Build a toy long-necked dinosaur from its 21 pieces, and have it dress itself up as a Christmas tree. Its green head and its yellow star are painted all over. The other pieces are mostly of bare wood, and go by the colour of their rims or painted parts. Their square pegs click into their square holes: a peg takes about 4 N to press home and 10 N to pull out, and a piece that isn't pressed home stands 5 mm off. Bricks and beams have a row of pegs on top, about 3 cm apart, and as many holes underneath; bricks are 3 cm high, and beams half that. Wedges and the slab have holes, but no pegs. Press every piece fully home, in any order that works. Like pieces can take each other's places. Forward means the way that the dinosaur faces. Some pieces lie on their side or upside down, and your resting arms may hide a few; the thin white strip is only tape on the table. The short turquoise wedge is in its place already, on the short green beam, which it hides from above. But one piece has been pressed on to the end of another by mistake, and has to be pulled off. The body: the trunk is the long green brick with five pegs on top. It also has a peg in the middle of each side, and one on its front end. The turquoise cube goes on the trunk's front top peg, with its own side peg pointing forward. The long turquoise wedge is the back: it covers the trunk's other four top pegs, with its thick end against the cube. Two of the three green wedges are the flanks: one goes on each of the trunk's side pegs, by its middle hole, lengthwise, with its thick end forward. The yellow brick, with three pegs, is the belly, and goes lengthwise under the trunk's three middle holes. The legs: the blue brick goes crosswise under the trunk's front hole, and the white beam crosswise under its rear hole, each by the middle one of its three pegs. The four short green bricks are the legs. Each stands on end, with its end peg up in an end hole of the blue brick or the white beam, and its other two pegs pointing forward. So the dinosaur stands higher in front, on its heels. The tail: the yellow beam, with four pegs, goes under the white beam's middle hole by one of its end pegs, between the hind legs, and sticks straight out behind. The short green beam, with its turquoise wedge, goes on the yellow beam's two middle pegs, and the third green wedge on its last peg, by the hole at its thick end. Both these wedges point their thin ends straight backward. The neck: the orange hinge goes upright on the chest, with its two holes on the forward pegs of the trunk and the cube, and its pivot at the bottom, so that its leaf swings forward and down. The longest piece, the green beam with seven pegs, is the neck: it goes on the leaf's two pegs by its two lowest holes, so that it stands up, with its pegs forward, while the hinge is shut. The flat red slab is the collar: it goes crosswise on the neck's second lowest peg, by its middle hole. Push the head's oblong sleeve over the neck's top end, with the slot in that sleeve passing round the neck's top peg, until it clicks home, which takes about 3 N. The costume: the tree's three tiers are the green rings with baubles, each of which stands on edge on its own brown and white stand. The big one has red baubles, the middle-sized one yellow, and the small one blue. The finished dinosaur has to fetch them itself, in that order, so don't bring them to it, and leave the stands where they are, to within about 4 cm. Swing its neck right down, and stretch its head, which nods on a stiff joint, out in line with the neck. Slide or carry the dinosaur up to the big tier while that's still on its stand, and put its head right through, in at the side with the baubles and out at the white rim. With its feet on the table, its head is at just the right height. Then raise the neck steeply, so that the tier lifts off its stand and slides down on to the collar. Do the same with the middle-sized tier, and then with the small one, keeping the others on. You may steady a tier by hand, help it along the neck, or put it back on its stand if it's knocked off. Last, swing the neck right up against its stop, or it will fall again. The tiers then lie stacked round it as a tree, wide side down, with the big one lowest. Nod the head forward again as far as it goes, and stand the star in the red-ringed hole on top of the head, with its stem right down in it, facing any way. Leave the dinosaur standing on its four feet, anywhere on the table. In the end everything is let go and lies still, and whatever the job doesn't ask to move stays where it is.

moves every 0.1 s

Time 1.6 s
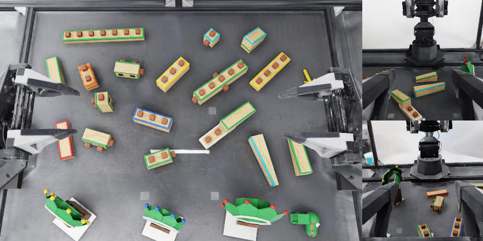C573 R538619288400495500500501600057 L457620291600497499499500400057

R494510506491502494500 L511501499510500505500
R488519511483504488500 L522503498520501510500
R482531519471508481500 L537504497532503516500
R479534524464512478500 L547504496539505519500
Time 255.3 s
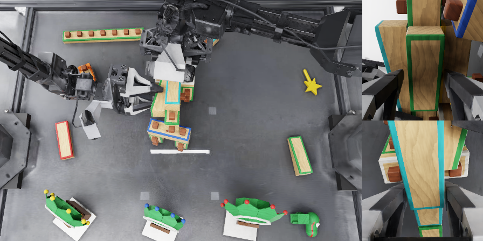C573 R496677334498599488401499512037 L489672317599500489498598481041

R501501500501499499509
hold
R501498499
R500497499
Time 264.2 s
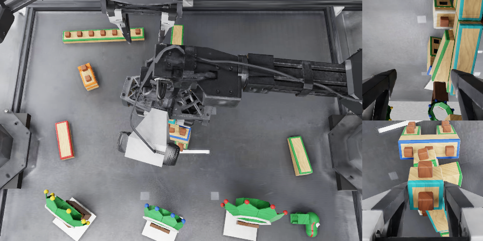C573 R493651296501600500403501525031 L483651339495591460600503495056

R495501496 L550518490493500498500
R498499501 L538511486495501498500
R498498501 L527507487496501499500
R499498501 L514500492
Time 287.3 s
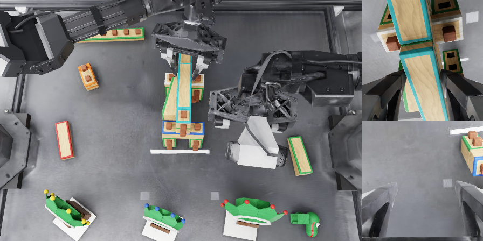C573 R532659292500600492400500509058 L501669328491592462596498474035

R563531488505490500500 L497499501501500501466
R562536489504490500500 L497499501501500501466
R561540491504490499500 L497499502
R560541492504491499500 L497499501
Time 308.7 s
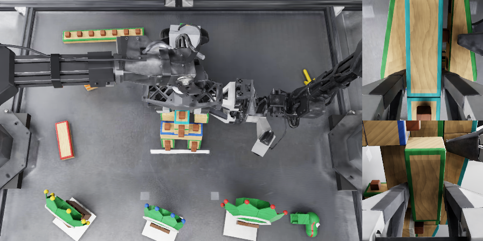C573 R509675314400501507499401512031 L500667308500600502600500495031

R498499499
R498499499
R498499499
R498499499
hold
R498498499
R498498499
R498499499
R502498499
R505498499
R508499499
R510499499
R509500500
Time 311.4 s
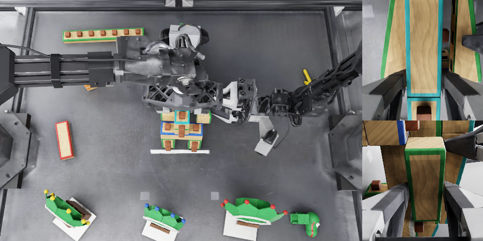C573 R510674313400501505500401513031 L500667308500600502600500495032

R500498499
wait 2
R500499499
hold
R499500499
R498500500
R497500499
R497500500
R496500499
R495500499
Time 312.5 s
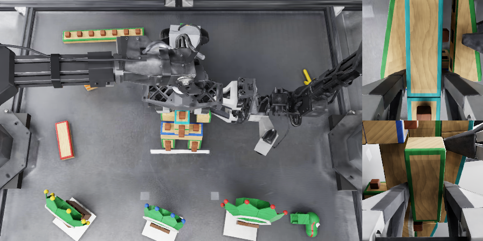C573 R510674314400501506499401512031 L500667308500600502600500495032

R494500499
R493499498
R494499498
R495499498
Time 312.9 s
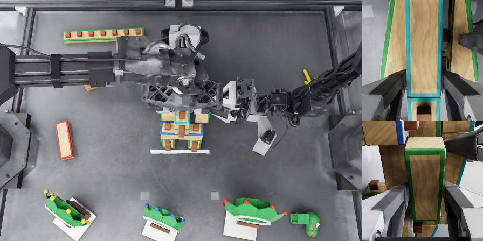C573 R509674314400501506499401512031 L500667308500600502600500495032

R496498499
R497499499
R497499499
R498500499
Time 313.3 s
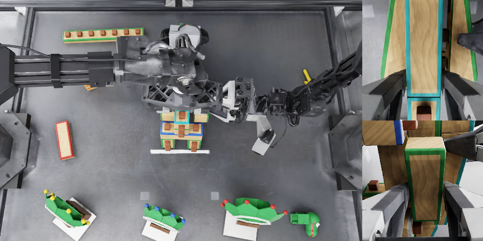C573 R508674314400501506499401512031 L500667308500600502600500495032

R498500498
R498499498
hold
R497499499 L504499497499501498490
R495499499 L507498494499502497490
R496500498 L507498494499502497490
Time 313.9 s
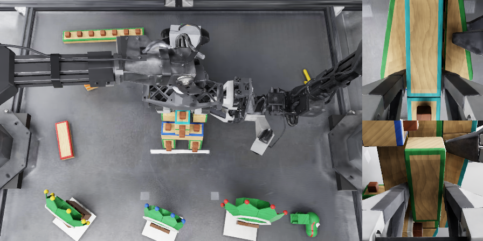C573 R508674314400501505499401512031 L500667307501600501600499495032

R495499499 L505499495
R494499499 L504499496
R494499498 L506498495499501497490
R495499498 L507498493499502497490
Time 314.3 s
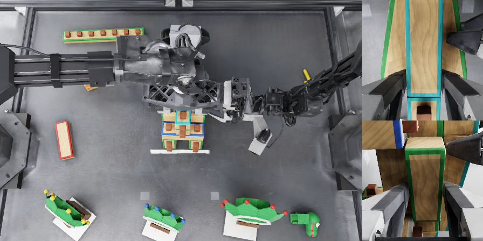C573 R506674314400502505499401513031 L500667307501600501600499495032

R496499497500499501490 L509497491499503496490
R495498496 L510497491499503495490
R496498496501497502490 L510497491499503495490
R496498497501495502490 L510498491499503496490
R495498497500497500490 L510498491499503496490
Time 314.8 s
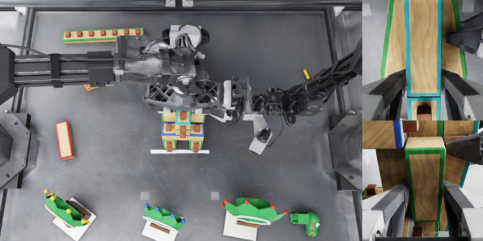C573 R506674314400501504499401513031 L500667307501600501600499495032

R496499498500500497490 L509497492499503496490
R496498498501504499490 L509497492499503496490
R496497497501505502490 L510497491499503495490
R497498495501502505490 L511497490499503495490
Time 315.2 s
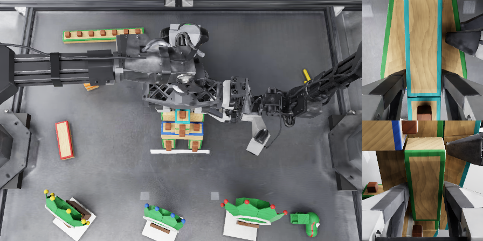C573 R506674315400502508499401513031 L500667308501600501600499495031

R498498495501497507490 L511498489499503495490
R498498496501495504490 L511497489499503495490
R497498496501494499490 L510497490500503495490
R497498495501497498490 L510498490500503495490
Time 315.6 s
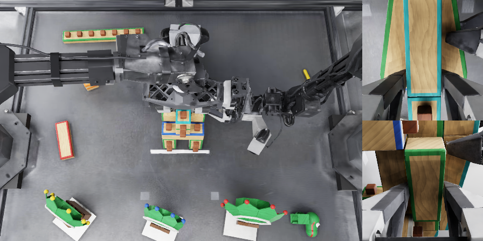C573 R506674314400500505501401513031 L500667308501600500600499495031

R497498496 L510498490500503496490
R497498496 L510497490499503496490
R497498496 L510497490499503495490
R497498496 L510498490500503496490
R497498496 L510498490500503496490
R497498496 L510497490500503495490
R497498496 L510497490499503495490
R497498496 L510497490499503496490
R497498495 L510496491500503496490
R497498498501500500490 L510497491500503496490
R498499501 L510497490500503496490
R498498501500500500514 L510497490500503495490
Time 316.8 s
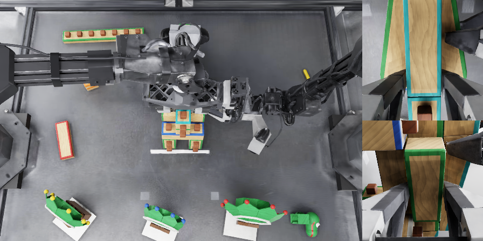C573 R506674314400501505500401513031 L500667308501600501600499495031

R498498501500500500512 L510497490499503495490
R498498501501500500510 L510498490499503496490
L506498491500503497490
L507497491500503497490
L507497491499503497490
L507498491499503497490
L507498490499503497490
R513499501 L507497491500503497490
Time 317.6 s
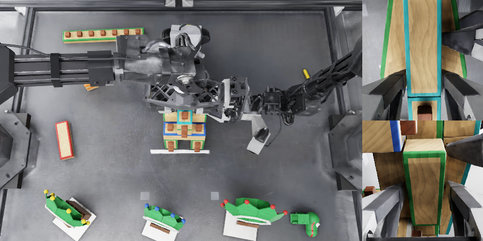C573 R506674314400501505500401513040 L501667307503600501600497494031

R525500501 L507498491500503497490
R527498499504502493516 L506498491499502498490
R524498501507504485516 L502499494
R519497500509505478510 L500500498
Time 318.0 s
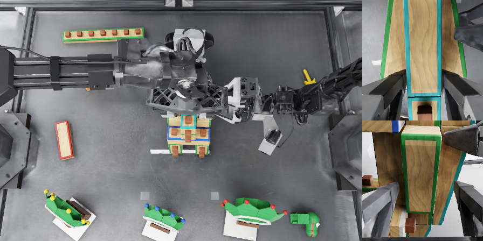C573 R512672313401510506491401507055 L503666304506600499599494492031

R518497497509506473500
R524497493507506470500 L498501502
R532496491505507470500 L499501503
R541498488502506470500 L495502506501499502490
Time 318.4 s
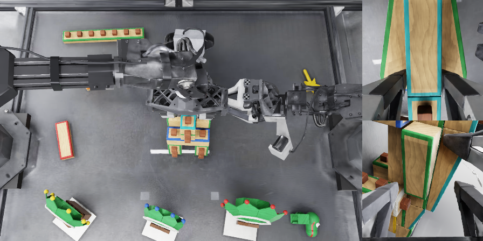C573 R519668310410540514459409501056 L503666304506600499599494492031

R547500483499505469500 L491503510502497504490
R548502473500499467500 L489504510502497505490
R546502465501493465500 L488504511501496505490
R543494455502483463500 L491504509501497504514
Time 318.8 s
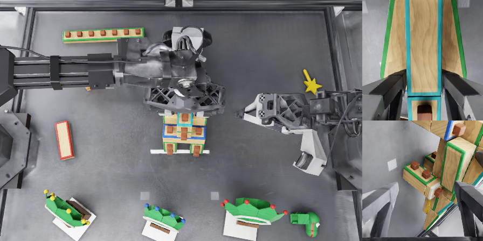C573 R534667299431572511428431496056 L501666306502600501600498493032

R543488450503478461500 L493504507501498503511
R545480449505473462500 L496504504500499502509
R547474452506470464500 L497504502
R548473458507468469500 L496490503
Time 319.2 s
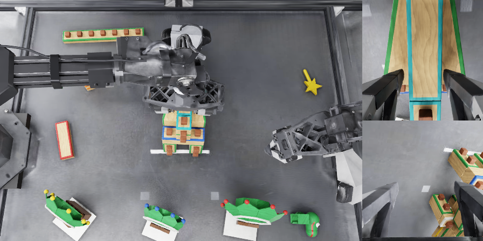C573 R550659281466594499412468465056 L501666307501600502600499494041

R548475461507467471500 L496477502
R541486460507463478500 L490469502500507501516
R535497458506459483500 L484465503500516500516
R527513454506456489500 L472470503500530500509
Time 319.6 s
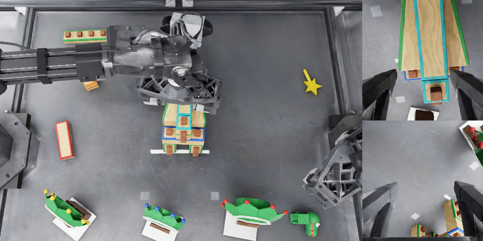C573 R563653266489599496433490426056 L497656307500600502598500479056

R523525452506454493500 L463476505500539501500
R518538458505457497500 L454484504500546502500
R516548468506462499500 L451489502500548503500
R511552481506471501500 L449493501500549503500
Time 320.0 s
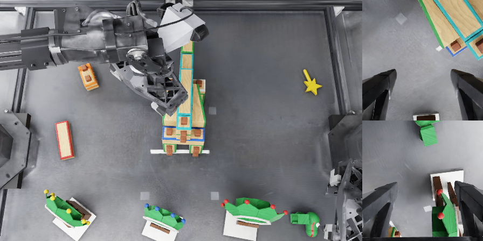C573 R568664251491599496477494403056 L483647309501600502568501427056

R508553490505477502500 L448496500500550503500
R504544499506485503500 L446500499500550503500
R502535504506491503500 L446503497500550503500
R502523506506495501500 L446507497500549503500
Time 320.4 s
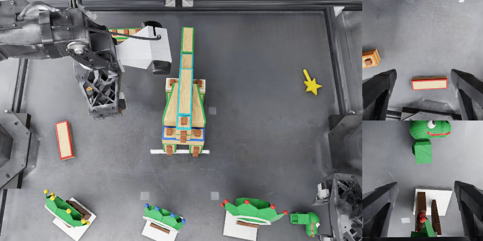C573 R568676248484599497495497400056 L465644309501600502508502400056

R503514506504498499500 L446510495499550504500
R504510506504499497500 L446514494499549504500
R504508506504499497500 L446517493499550504500
R504508506503500497500 L447523492499550504500
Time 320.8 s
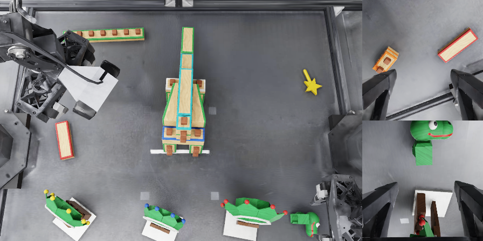C573 R568677248484599498497498400056 L446646307502600503444503417056

R503507506503500497500 L448527492499550504500
R502505505502500498500 L454538492498546504500
R502504504 L458545492498543505500
R501502503 L469559493498532505500
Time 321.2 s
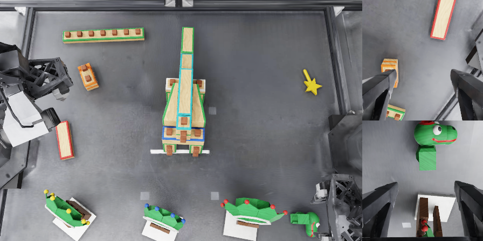C573 R569679249486599500497499400056 L431656305502600503407503463056

R500501502 L478568494498522504500
L485570495497511504500
L488568495497504505500
L488555495497500505500
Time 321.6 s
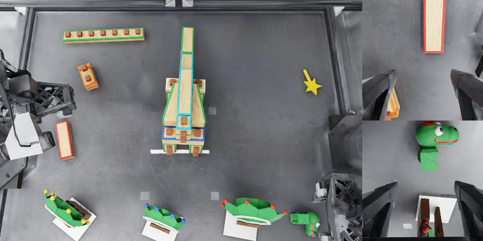C573 R569679250486599500497500400056 L428675305503600502402504478056

L487544495497499505500
L489528496497499505500
L490518496498499505500
L491513496498499505500
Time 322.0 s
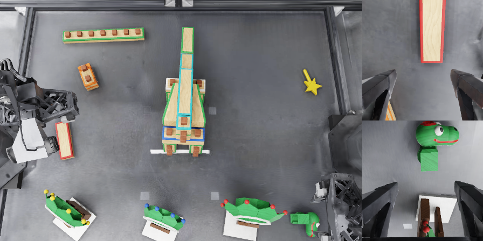C573 R569679250486599500496500400056 L428681305503600502402504478056

L491512496497499505500
L490511496497499505500
L490511495497499505500
L493508497498499504500
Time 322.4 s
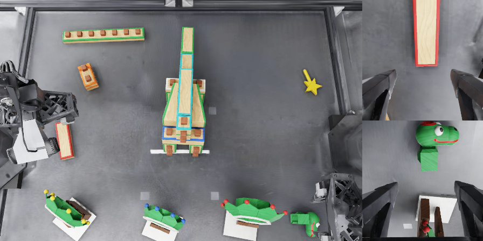C573 R569679250486599500496500400056 L426683304500600501402501478056

L496505498
L498502499
hold
hold
hold
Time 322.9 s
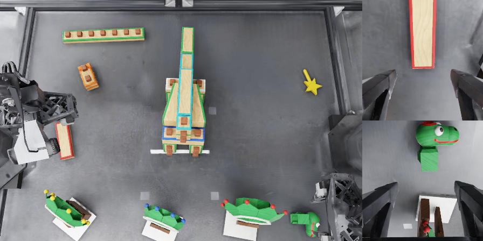C573 R569679250486599500496500400056 L425684304499600500403499477056

R499509497501500500482 L501511498500500501500
R499518495503501501482 L502522497501499502500
R499523495503501501489 L503528497
R499522495 L502528497
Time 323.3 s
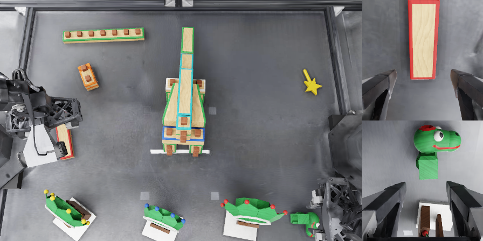C573 R569685249486599503495503400039 L425691303497600500403497476056

R499521498 L501526499
R499521499 L500523499
R499520500 L501514499500501499490
R498519500 L501506499500501499490
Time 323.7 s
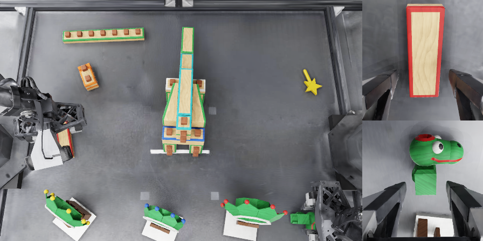C573 R568692248486599504496503400039 L426698303497600501403498476050

R498512500 L500501499500501500487
R499505501 L500500499501501500492
hold
hold
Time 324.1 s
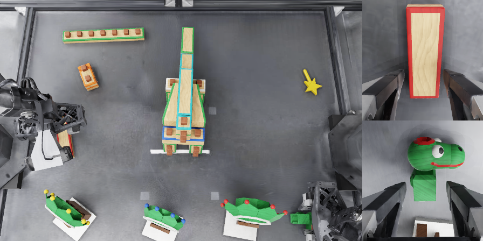C573 R568694248486599503497503400039 L426698303497600501403498476040

hold
hold
R500501501500501500492 L500500500500500500460
R500500501500501500492 L500500500500500500460
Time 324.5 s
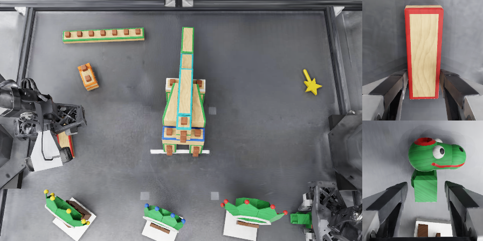C573 R568694249486599504496503400035 L426698303497600501403497477031

R500500500500501500495 L500500500500500500470
L500500500500500500470
L500500500500500500470
hold
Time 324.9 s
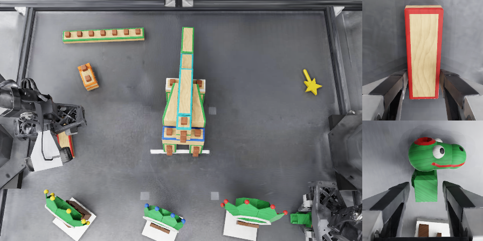C573 R568694249486599504495503400032 L426698303497600501403497477031

R501500500500500500468
R500500500500500500468
R500500500500499500480
R500500500500500500480
R500500500500500500480
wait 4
L500487504
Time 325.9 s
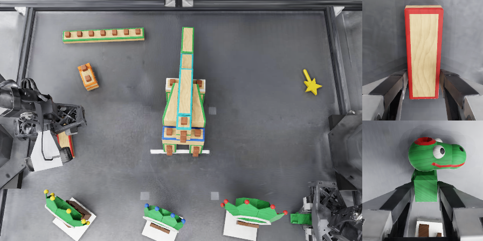C573 R568694249486599504495503400021 L425698303497600501403497477031

L499474507500502500490
R502485501 L496462518500504500490
R503470503 L494456529500506499490
R508454506 L499458536499505499490
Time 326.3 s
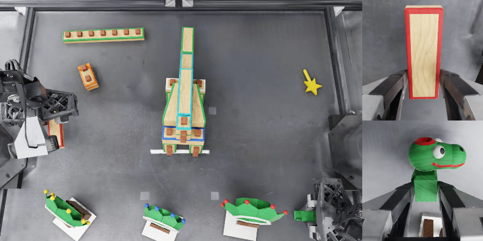C573 R569689251487599505495504400021 L423686309497600501401497484031

R512445509 L505461537499504499490
R509448514498504502490 L520468541500503499490
R506455517498509501490 L531473545
R492462529498523501490 L541482551500502499490
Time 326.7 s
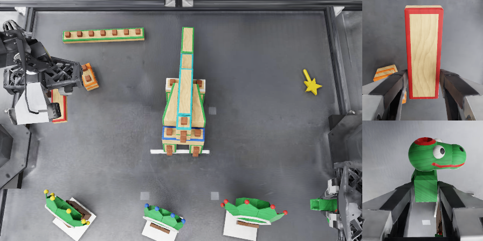C573 R573673257486599506487504401021 L430676322497600500401497489031

R479466539498536501490 L546487556
R469473547498544501490 L547494560500502499490
R464478548498546501490 L546499562
R456489549498546501490 L542505564500502498490
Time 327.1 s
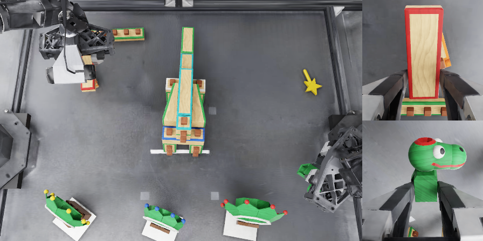C573 R563666274491599511439503421021 L446676341497600499400497493031

R450498550498544501490 L538509565
R450506552498540502490 L534514567501501498490
R453509553498537502490 L530517567501501499490
R459515546499529502490 L524518562501502498490
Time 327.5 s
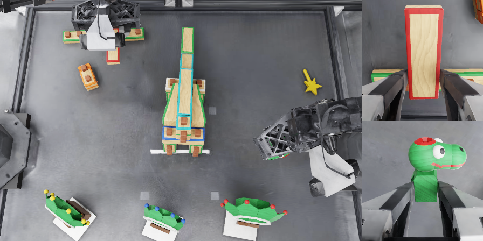C573 R549669293498599513409503459021 L458684362497600499400497496031

R463519539500522502490 L519518556
R464530526500513503490 L513512544
R463539517500507503490 L509507533
R468540509500503503490 L505499521
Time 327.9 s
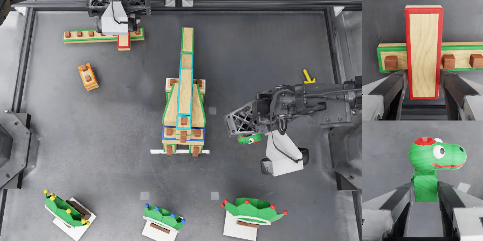C573 R539682302500599513403503474021 L462691375497600498400497496031

R474536505 L503494513
R483526502 L502491508
R488518501 L501491507
R493511501 L501491506
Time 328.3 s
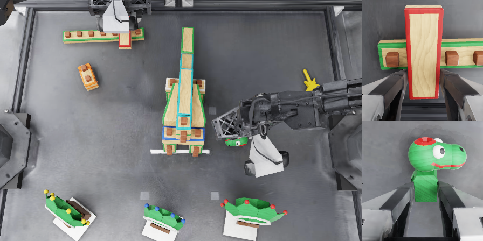C573 R534692303498599513403502474021 L463691376497600498400497497031

R495507501 L501491507
R498504501500500501514 L501493506
R498501501500500501513 L501494504
R499499501500501501510 L500496502
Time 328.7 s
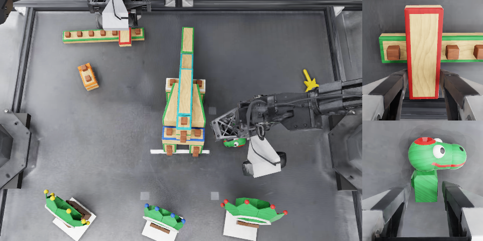C573 R534694303498599513403502474032 L463690377498600499400498496031

R498498500 L501496501
R499498500 L501497501
R499497500 L501496501
R499498500 L500497500
R498498500 L500497500
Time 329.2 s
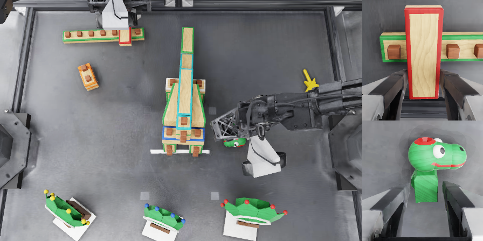C573 R534694303498599513403501475032 L463690377498600499400498496031

R499484498 L500497500
R500471497
R498466495
R496468495
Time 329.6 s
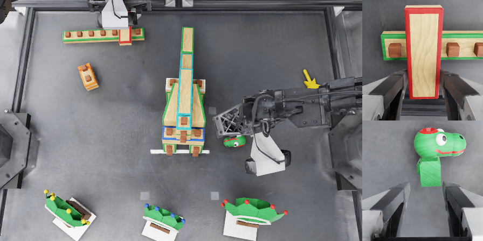C573 R535687303499599513403502477032 L463689377499600499400499496031

R496479495
R495487496
R495494496
R494495496
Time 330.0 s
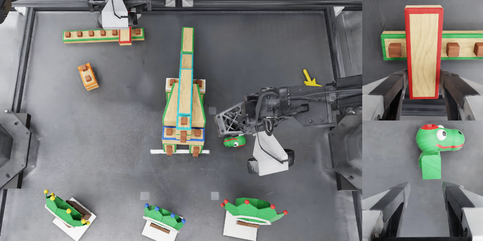C573 R535684302499599513403502477032 L463689377499600499400499496031

R494495497
R496496497
R497497498
R498498499
